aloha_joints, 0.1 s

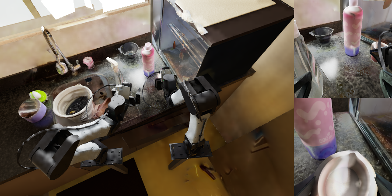R joints 16 105 34 49 8 3, 436 -128 70, 92 12 -38, 14 -99 1, 64. L joints -37 69 16 41 -19 -5, 310 62 158, 93 -30 -20, -31 -95 2, 97. Camera -143 -5 833, 50 -2 -87, -8 -100 -2
[-0.651, 1.207, 0.275, 0.717, -0.333, -0.085, 0.99, 0.282, 1.841, 0.590, 0.852, 0.135, 0.048, 0.65]

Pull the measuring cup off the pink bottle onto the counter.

[-0.564, 1.178, 0.248, 0.611, -0.370, -0.108, 1.00, 0.266, 1.977, 0.581, 1.008, 0.089, 0.028, 0.24]
